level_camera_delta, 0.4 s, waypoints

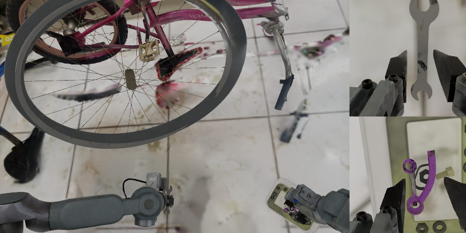R 258 1034 98, -13 98 11, 62 0 79, 40. L -203 1050 144, 1 99 17, 100 0 -7, 27. Camera 1068, -14 89 43, 99 16 0

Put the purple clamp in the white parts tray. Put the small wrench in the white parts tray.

R479432504500499500501 L488437503501500499512
